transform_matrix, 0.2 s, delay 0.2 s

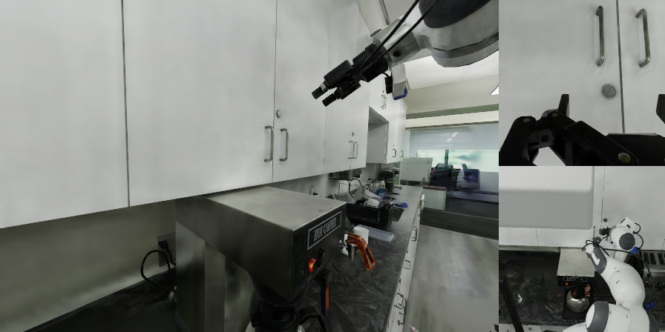R 547 -19 709, 84 23 -50, -26 97 0, 88. Camera 232 460 551, 81 -59 -7, -59 -81 1
matrix: -0.479 -0.259 0.839 0.547 -0.127 0.966 0.226 -0.019 -0.868 0.002 -0.496 0.709; gripper: 0.088

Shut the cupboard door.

done
